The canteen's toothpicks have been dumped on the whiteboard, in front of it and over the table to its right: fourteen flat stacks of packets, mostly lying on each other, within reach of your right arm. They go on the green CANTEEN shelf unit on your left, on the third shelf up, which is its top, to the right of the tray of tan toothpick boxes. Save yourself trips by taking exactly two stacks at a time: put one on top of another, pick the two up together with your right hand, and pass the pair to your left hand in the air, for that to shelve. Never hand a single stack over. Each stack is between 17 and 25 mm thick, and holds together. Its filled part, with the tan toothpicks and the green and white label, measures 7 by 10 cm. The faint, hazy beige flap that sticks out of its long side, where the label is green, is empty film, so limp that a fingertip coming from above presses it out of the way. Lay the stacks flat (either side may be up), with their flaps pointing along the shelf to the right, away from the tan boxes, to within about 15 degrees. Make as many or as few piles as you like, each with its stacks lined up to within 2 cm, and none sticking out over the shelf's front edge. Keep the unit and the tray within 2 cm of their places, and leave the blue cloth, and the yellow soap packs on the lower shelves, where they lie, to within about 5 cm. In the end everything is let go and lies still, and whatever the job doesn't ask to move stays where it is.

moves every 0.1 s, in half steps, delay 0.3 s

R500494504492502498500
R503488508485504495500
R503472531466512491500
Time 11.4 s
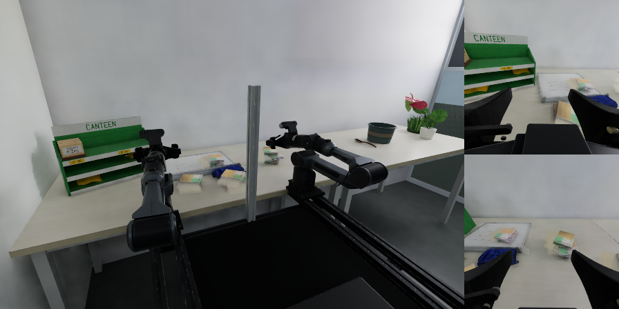C522 R554586516456529585589503545100 L427579461471518594595499530100

R503460550452518488500
R501464584441526485500
R499476604436530484500
R498506621436532484500
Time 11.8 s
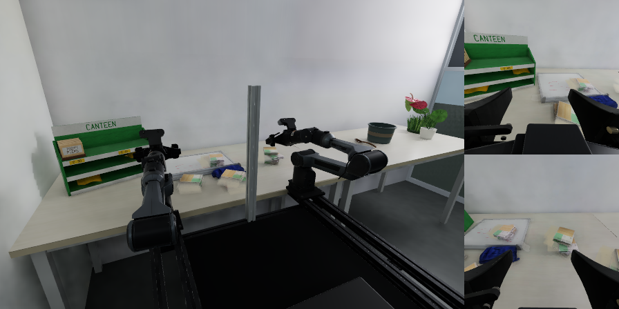C522 R554584518459541582590505542100 L427579461471518594595499530100

R501528629437532483500
R507558628442532482500
R509574624446530485500
R517590610450528484500
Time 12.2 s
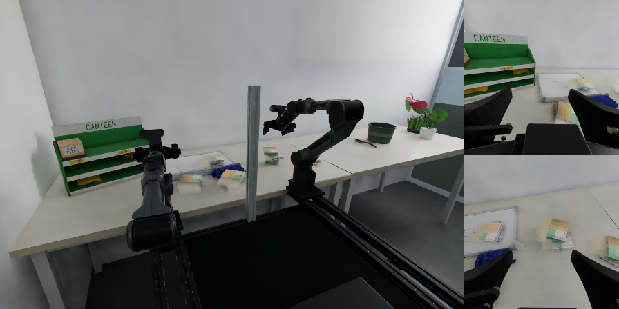C522 R553581535476571566596509525100 L427579461471518594595499530100

R518590597457526487500
R517572569469520489500
R517556546478514490500
R514528522490508495500
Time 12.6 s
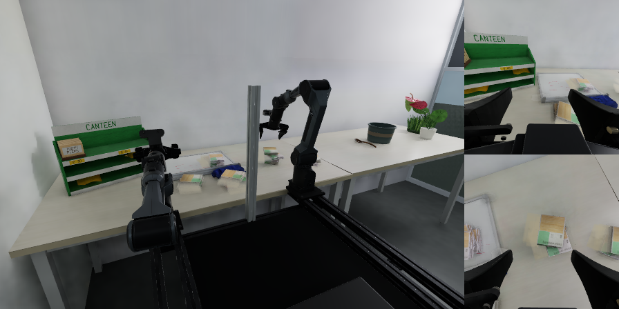C522 R553594555493590542600505507100 L427579461471518594595499530100

R512512511495504496500
R509502506
R508500505
R508502505
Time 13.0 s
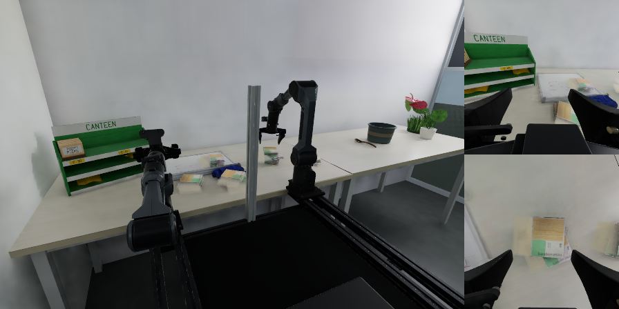C522 R555602562499595531600501500100 L427579461471518594595499530100

R507502503
R507502503
R504500502
hold
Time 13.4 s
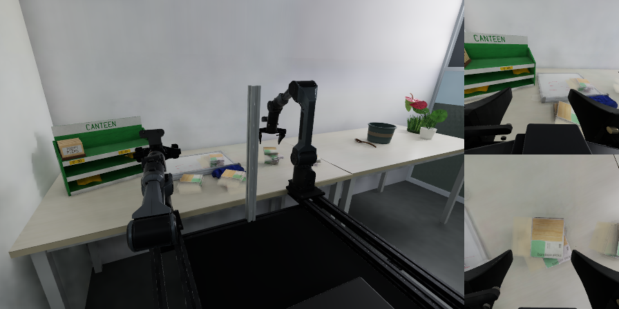C522 R555602562500595531600501499100 L427579461471518594595499530100

hold
hold
hold
R503518498
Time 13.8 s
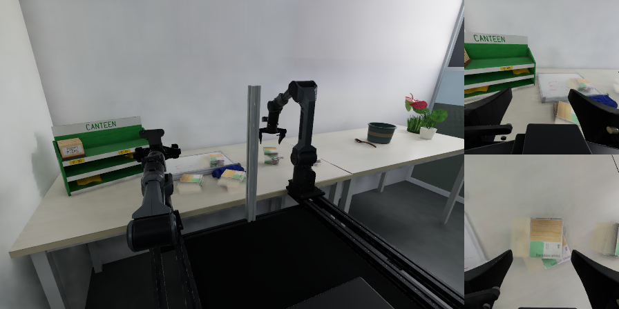C522 R556603562500595531600500499100 L427579461471518594595499530100

R506536499500502500500
R507562500
R507578500
R504570502501502502492
R501554502501500502492
R499530503504500502485
R498514501503500501485
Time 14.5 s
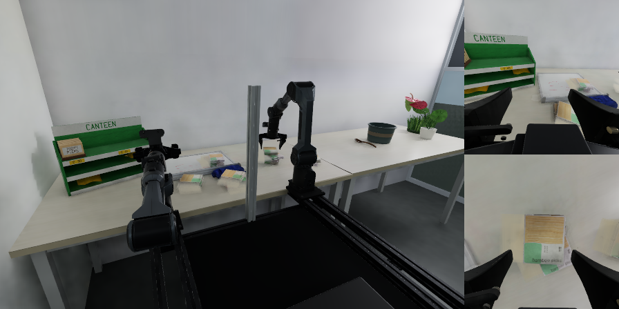C522 R557612562501595530600499498099 L427579461471518594595499530100

R498506501503500501485
R499504498501500502485
R497488499501498502485
R496472498501498502485
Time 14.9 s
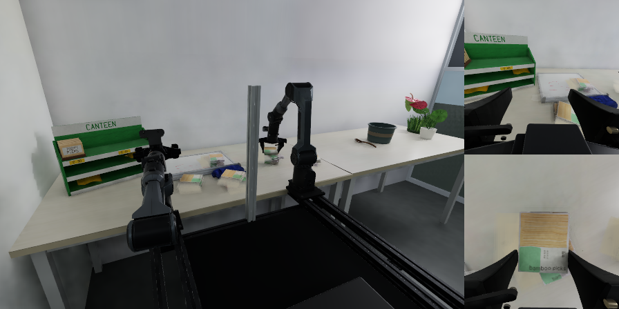C522 R557617562501595530600500497079 L427579461471518594595499530100

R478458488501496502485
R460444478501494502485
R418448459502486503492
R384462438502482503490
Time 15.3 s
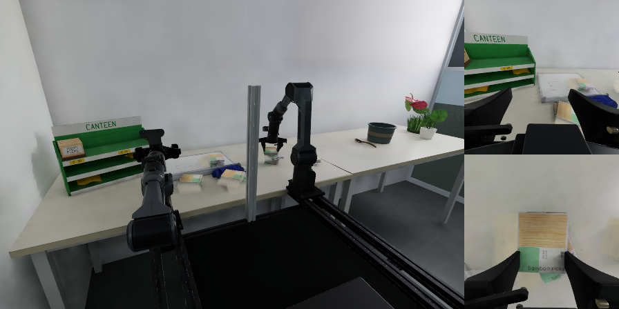C522 R558616562501595530600500497069 L427579461471518594595499530100

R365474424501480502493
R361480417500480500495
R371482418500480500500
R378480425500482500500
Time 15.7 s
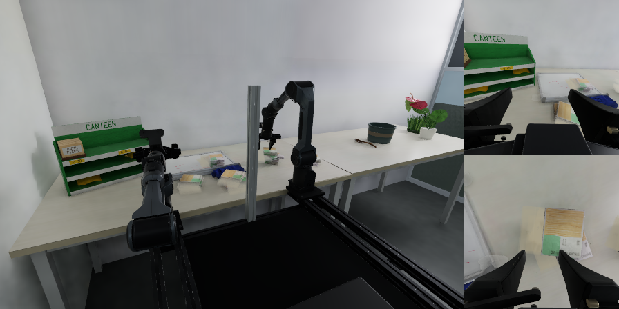C522 R544609556498595531600501505054 L427579461471518594595499530100

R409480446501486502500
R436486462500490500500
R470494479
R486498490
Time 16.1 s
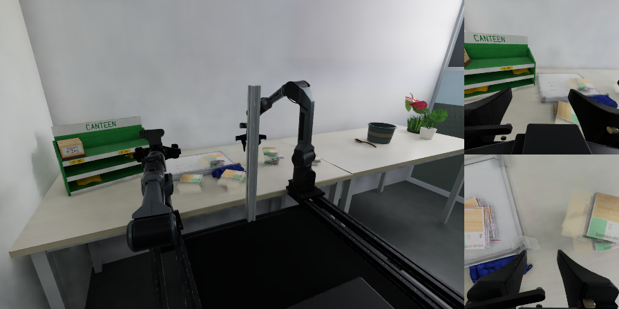C522 R523607543494595530599500517051 L427579461471518594595499530100

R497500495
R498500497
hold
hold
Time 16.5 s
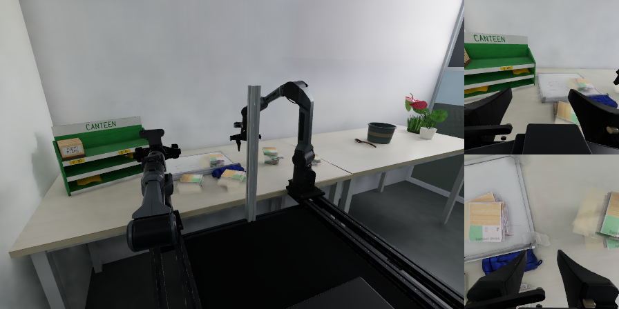C522 R517606540493595530598501520051 L427579461471518594595499530100

R513498506500502500540
R527498514500506500540
R568498533500512500535
R605496550500516500516
R633494565501520502506
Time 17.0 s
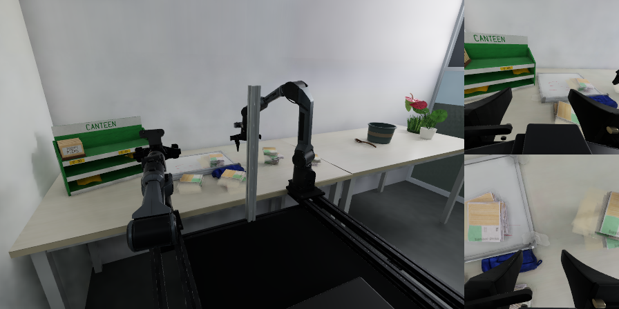C522 R518606540494595530598500519075 L427579461471518594595499530100

R639492571502520503500
R636492571504520502500
R630492568504518502500
R596492551504514502500
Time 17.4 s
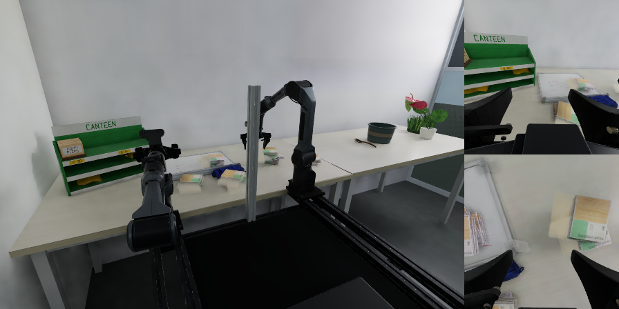C522 R535606549499596530600499508099 L427579461471518594595499530100

R567492539504510502500
R529496524
R508498514
R500498507
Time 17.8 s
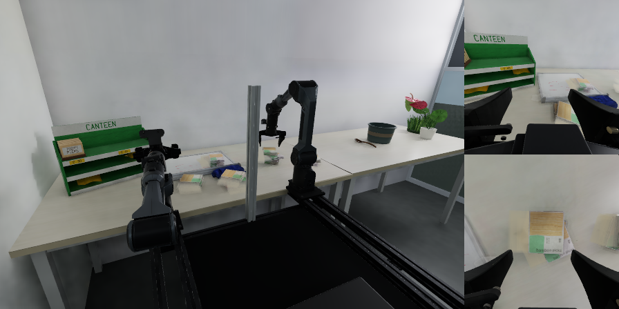C522 R556605558502595530600499496099 L427579461471518594595499530100

R497498507
R497498507
R496498505
R498498504
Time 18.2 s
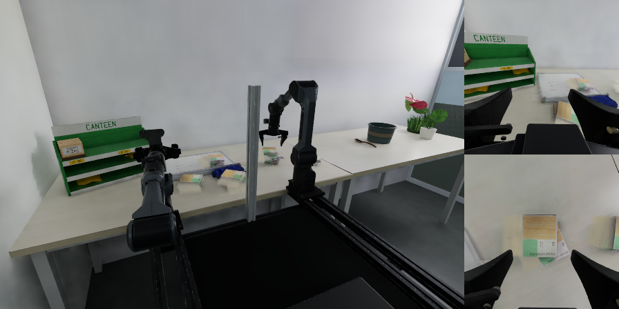C522 R558605560503595530600499495099 L427579461471518594595499530100

hold
hold
hold
hold
